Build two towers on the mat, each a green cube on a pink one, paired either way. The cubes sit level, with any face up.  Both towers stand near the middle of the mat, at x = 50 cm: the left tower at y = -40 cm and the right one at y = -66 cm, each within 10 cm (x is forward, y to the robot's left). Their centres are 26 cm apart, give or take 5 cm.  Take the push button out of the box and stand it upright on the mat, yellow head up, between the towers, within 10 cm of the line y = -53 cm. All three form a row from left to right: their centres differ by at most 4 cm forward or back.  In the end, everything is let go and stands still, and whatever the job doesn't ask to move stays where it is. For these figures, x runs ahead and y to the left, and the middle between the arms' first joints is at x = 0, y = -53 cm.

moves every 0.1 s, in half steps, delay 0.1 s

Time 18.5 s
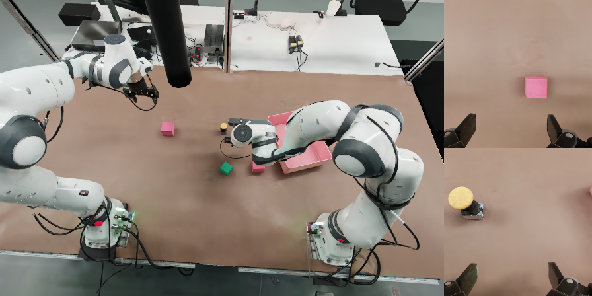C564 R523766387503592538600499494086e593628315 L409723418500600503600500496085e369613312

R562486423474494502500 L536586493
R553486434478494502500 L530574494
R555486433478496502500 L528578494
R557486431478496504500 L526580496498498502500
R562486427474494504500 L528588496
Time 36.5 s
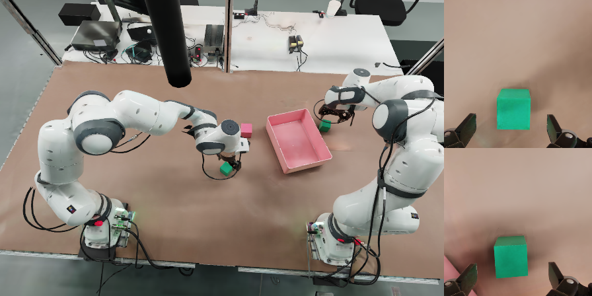C564 R652769421503600497595496469086e633630331 L506768355500600500577500436085e408637336

R498498504504504506500
R496498504504504506500
R498498502504504506500
hold
hold
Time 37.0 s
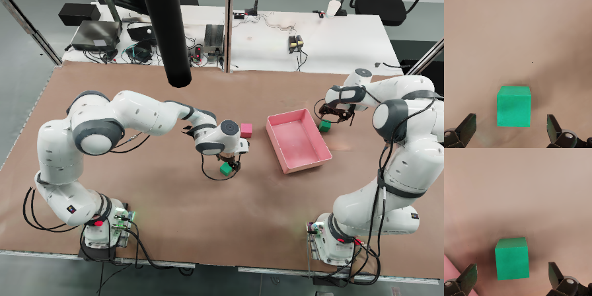C564 R652768422501600499594499467086e634630331 L505769355499600499577500436085e408636336

R496500496
R494502496
R494502494
R496500496
R498498496
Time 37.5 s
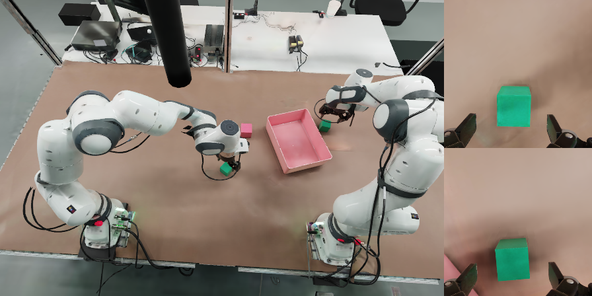C564 R652769422500600500594500467086e634630331 L505768355499600499577500436085e408636336

hold
hold
hold
hold
hold
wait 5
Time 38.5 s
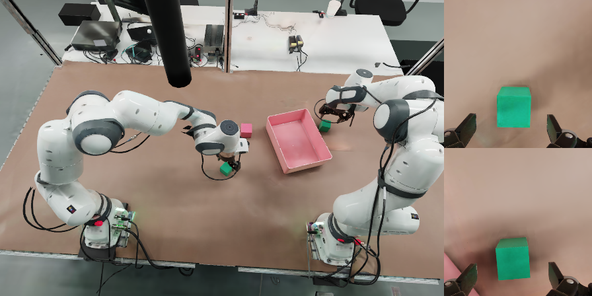C564 R652768422500600500594500467086e634630330 L505769355500600499577500436085e408636336

hold
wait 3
R498530504500494498500 L502530498500502500500
R496560506500488498500 L504560496500504500500
R498560506500490498500 L506558496
R501568508500492498500 L508566497
